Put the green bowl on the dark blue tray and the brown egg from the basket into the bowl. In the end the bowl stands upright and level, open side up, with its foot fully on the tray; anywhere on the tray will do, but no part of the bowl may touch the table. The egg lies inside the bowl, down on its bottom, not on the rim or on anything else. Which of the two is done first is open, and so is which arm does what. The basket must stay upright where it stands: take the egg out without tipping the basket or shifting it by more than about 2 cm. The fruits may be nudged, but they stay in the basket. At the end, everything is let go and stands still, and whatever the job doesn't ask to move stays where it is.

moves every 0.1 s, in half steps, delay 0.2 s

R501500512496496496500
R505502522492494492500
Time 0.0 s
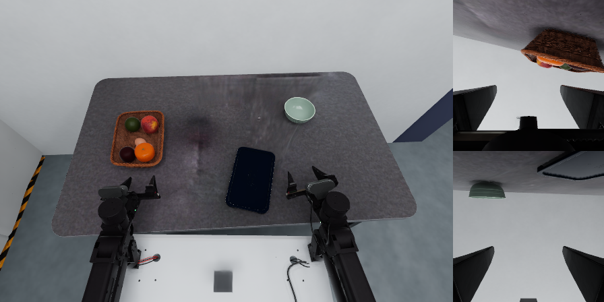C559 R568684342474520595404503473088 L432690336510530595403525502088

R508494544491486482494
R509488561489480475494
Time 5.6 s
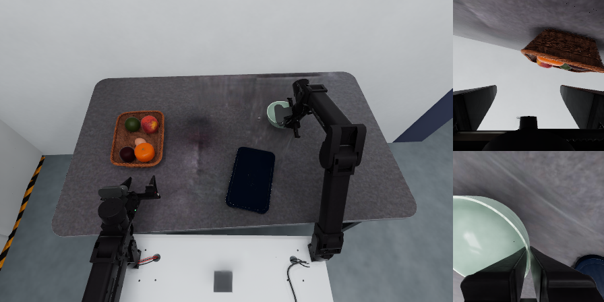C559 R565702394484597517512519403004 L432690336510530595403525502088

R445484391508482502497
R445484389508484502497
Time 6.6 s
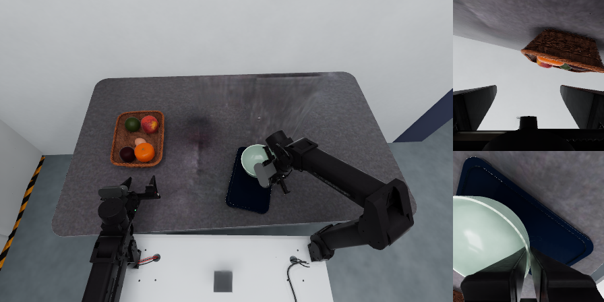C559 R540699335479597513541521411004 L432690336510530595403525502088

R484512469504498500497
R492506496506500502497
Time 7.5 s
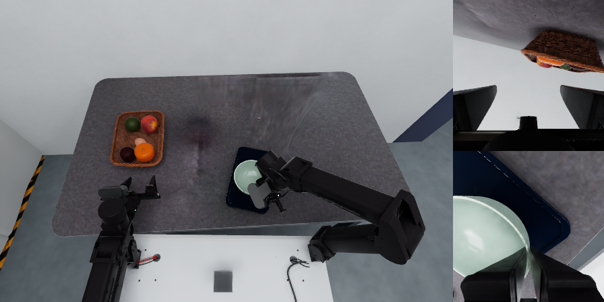C559 R537702325479597512544521413004 L432690336510530595403525502088

R498496504
hold
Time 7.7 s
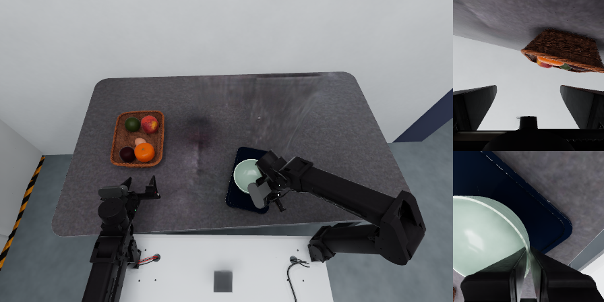C559 R536702326479597513544522413004 L432690336510530595403525502088

hold
hold
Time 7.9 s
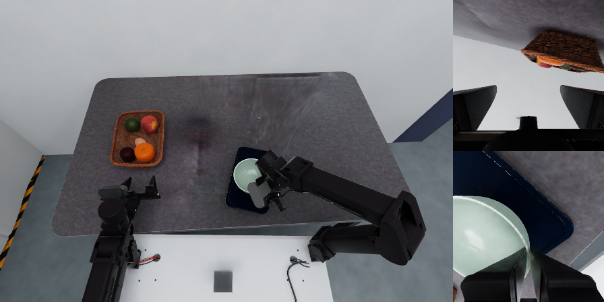C559 R536701326478597514544522413004 L432690336510530595403525502088

hold
R500512500
R500526500
R500534498
R502536498
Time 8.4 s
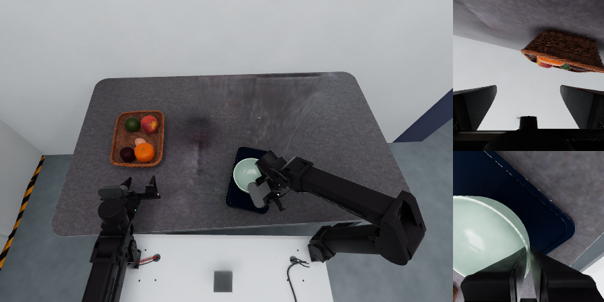C559 R536703326478596515544523413004 L432690336510530595403525502088

R500522500
R500510500
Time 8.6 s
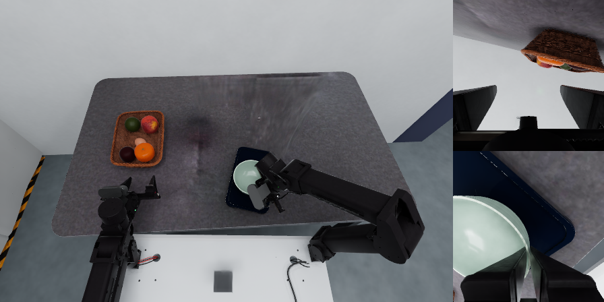C559 R536705326478597514544523413004 L432690336510530595403525502088

R500504500500500500526
R502504498498500500526
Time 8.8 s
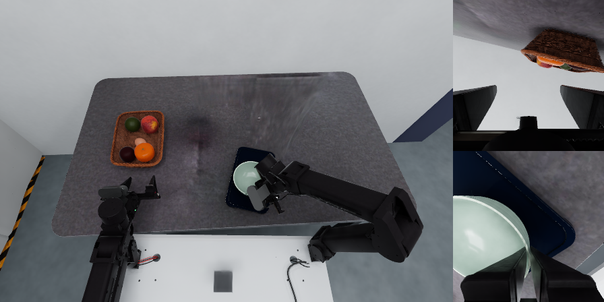C559 R536707326478596515544523413004 L432690336510530595403525502088

R502506498498500500519
R502506496
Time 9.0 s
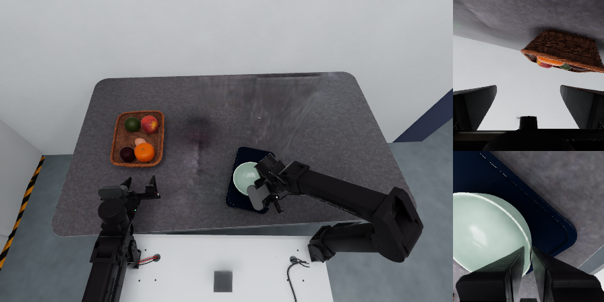C559 R536707326478596515544524413018 L432690336510530595403525502088

R502504496
R502502496
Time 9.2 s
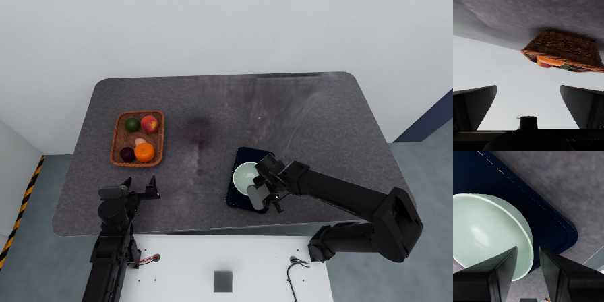C559 R536707326478596515544524413029 L432690336510530595403525502088

R502502496
R500502496
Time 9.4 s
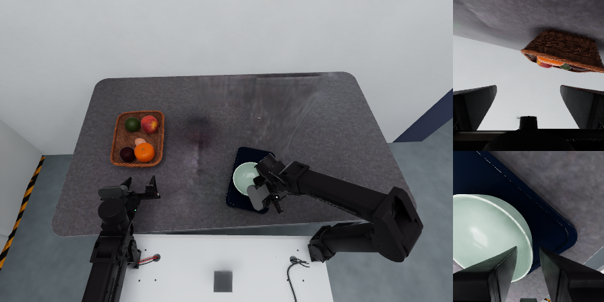C559 R536707326478596515544524413029 L432690336510530595403525502088

hold
hold
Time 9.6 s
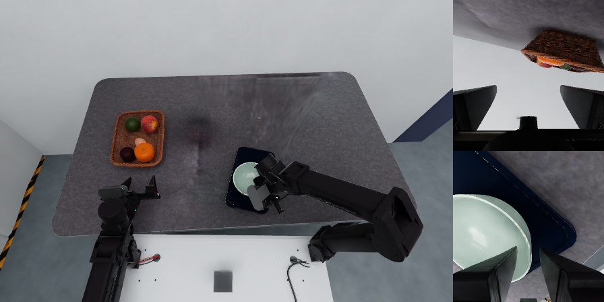C559 R536707326478596514544523413029 L432690336510530595403525502088

hold
R508474494500502500500 L498500510494496498500
R516446491500504500500 L493500520488494497500
R543422486504516508500 L484494541476486493495
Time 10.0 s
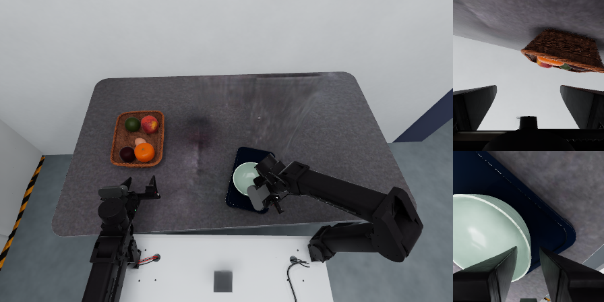C559 R537706325478597514544522413029 L433691337510532594403525501088

R567418479503528512500 L479488557468482490495
R593430477503544520500 L470488575459474488492
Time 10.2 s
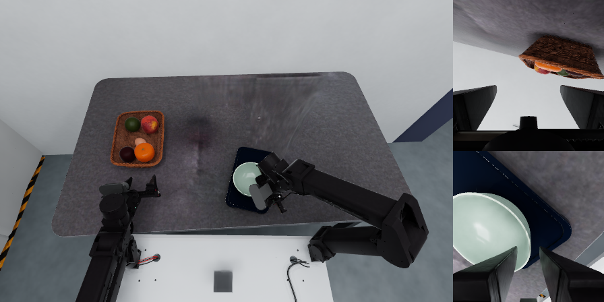C559 R539699325476596516541525412029 L432692339508540591404527496086

R605444477503552524500 L468494583451470486495
R601460479505552524500 L466502584445468485492
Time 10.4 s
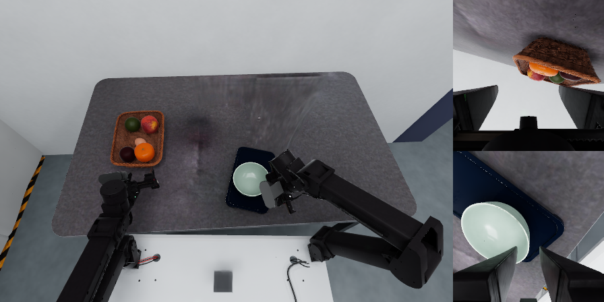C559 R547691323472594522527529408029 L429691346503552585405529486082

R589470480503548524500 L466510580441468485495
R561480485503532518500 L466512574439468485493
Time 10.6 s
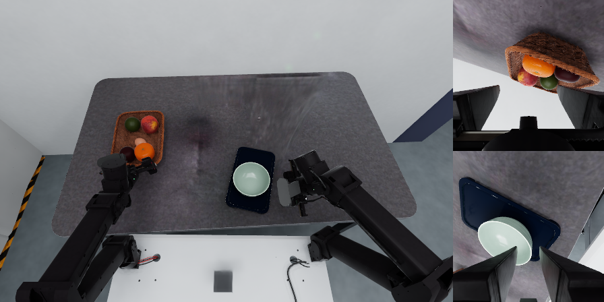C559 R558687322470591529507533406029 L426690354498566575409530472078

R539486488503520512500 L466514570437468485495
R516494493502506506500 L467514564437468485492
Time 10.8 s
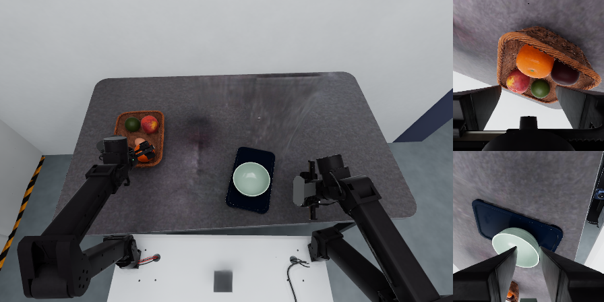C559 R563685321469589534494533406029 L424690361496576565412529461074

R504498496 L469516561435470487495
L474518549439472487494
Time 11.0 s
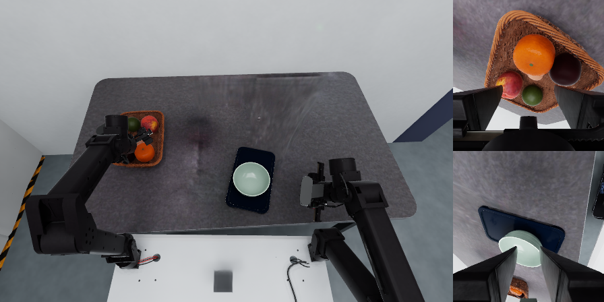C559 R566684320468587536487534407029 L421690369495587550418525448070

L476520539443474487500
L481522525449478487495
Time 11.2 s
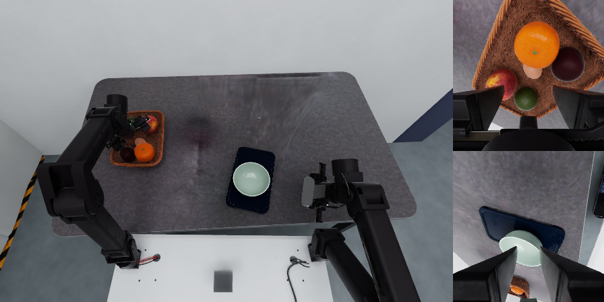C559 R567684320467587536487534407029 L419690377495594533424518437066

L487522517454482490500
L494524502462486492500
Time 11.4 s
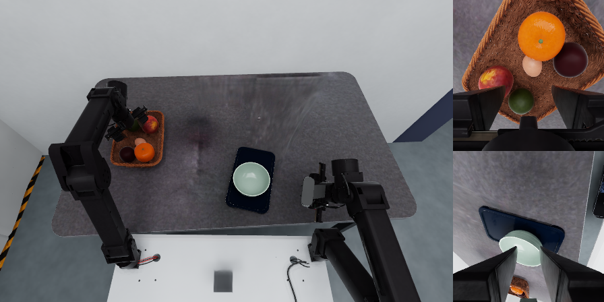C559 R567684320467587536487534407029 L416691382497598518430511430063

L496528492470490495500
L499522486480494497500
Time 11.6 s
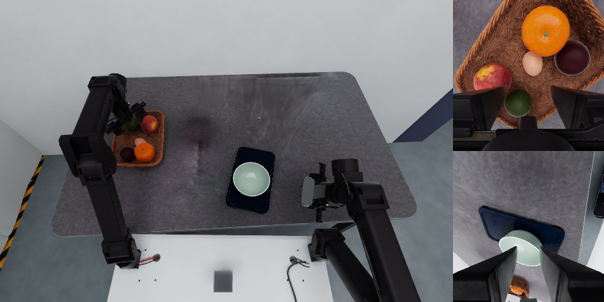C559 R567684320467587536487534407029 L415692385499600507433505426062

L499516488488496499500
L500510490492498500500
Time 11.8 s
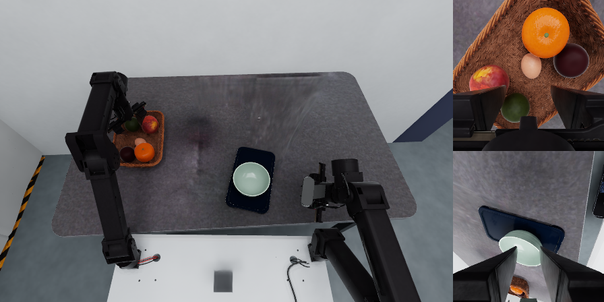C559 R567684320467587536487534407029 L415693385501600501435501424061

L500510492494498500500
L500512490494500500500
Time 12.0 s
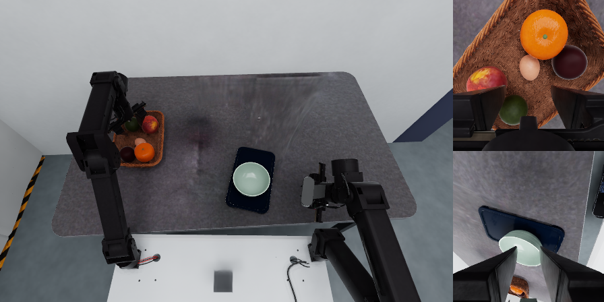C559 R567684320467587536487534407029 L415693385501600499436500423061

L500512492494500500500
L500508494
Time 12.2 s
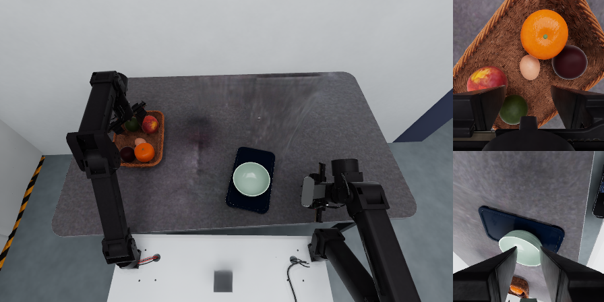C559 R566684320467587536487534407029 L415694384501600498436500423061

L498504496
L498504498
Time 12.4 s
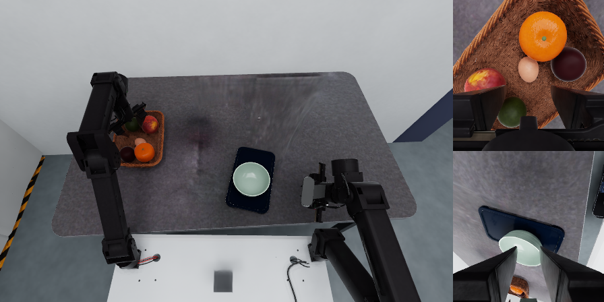C559 R566684320467587536487534407029 L415694384501600498436499423061

L498502498
hold
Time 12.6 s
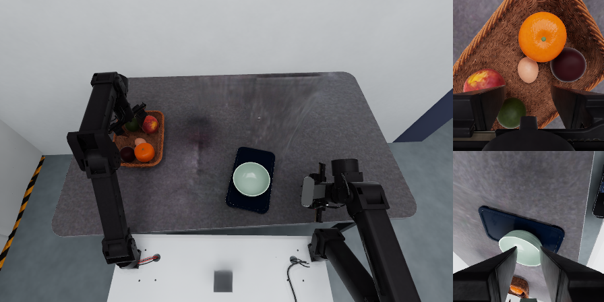C559 R566684320467587536487534407029 L415695384501600497436498423061

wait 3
L500526500
L500550500
L498566504
L498566510
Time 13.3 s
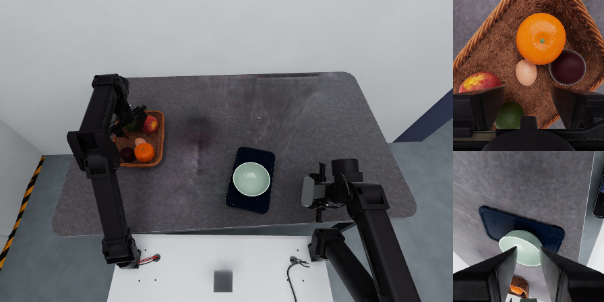C559 R566684320467587536487534407029 L415698383502600495436497423061

L497554512
L497542512
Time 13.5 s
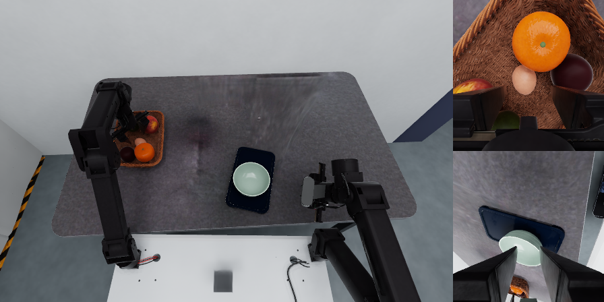C559 R566684320467587536487534407029 L415705382502600494436496423061

L500536508
L500536506
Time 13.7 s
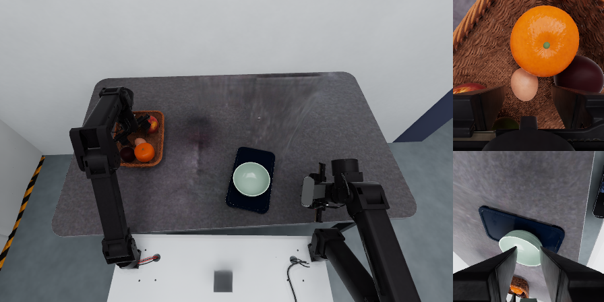C559 R566684320467587536487534407029 L415711383501600496436498423061

L500522504500500502494
L500508504500500500494
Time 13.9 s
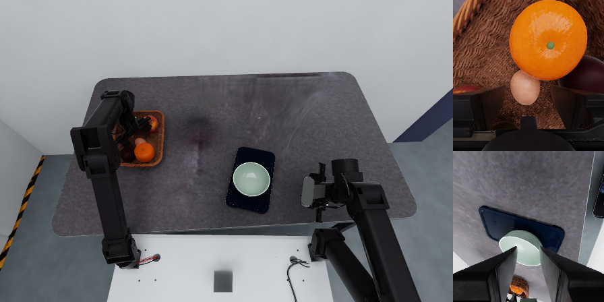C559 R566684320467587536487534407029 L415714383501600496436498423061

L500500502500502500487
L500498502502502500487
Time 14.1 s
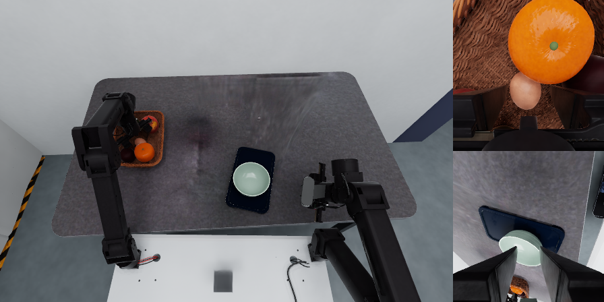C559 R566684320467587536487534407029 L415716383501600496436498423056

L500500502502500500487
L500500502500500500487
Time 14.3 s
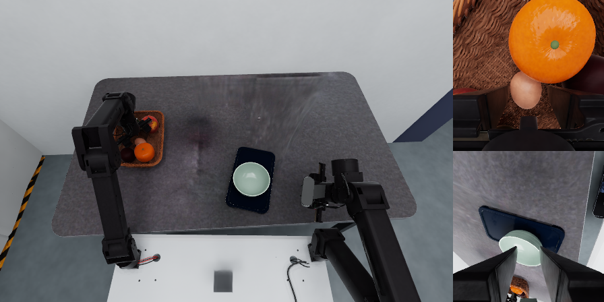C559 R566684320467587536487534407029 L415716383501600496436498423046

L500496504502500500487
L500498502500500500487
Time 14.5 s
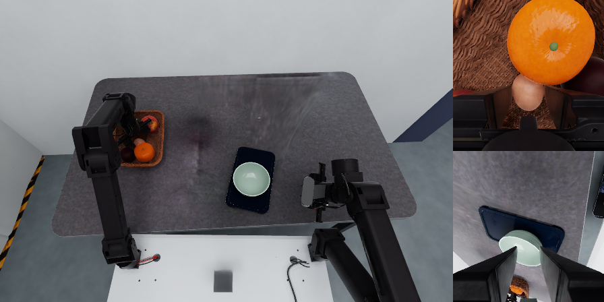C559 R566684320467587536487534407029 L415716383501600496436498423042

L500500498500500500494
L500500500500500500494
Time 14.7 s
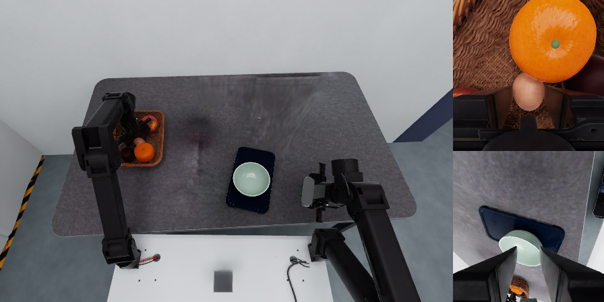C559 R566684320467587536487534407029 L415716383501600496436498423041

L500500500500500500494
L500498502500500500504
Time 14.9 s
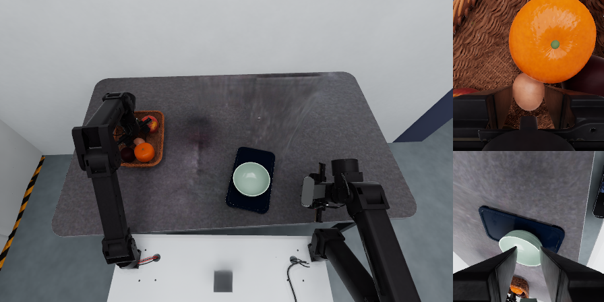C559 R566684320467587536487534407029 L415716383501600496436498423041

hold
hold
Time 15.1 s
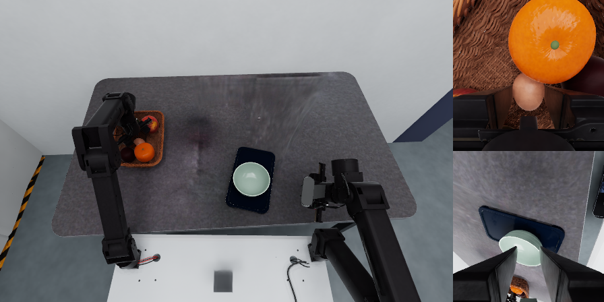C559 R566684320467587536487534407029 L415715383501600496436498423041

hold
hold
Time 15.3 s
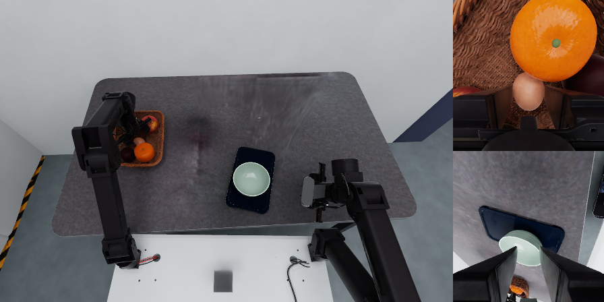C559 R566684320467587536487534407029 L415715384501600497436498423041

L494476502
L488448505
L494416504
